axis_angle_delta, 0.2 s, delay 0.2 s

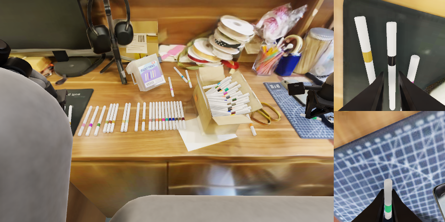R 466 -439 16, 0 1 -100, 93 -37 -1, 9. L 448 430 18, -1 0 -100, -30 96 1, 18. Base. Camera 65 59 441, 70 1 -71, 1 -100 0

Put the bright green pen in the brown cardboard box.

right position: 0.7 2.0 0.4; rotation: 0.97 -0.21 -0.08 1.6; gripper: 0.0
left position: 0.2 -0.1 1.1; rotation: 0.14 -0.98 -0.17 0.4; gripper: 1.9
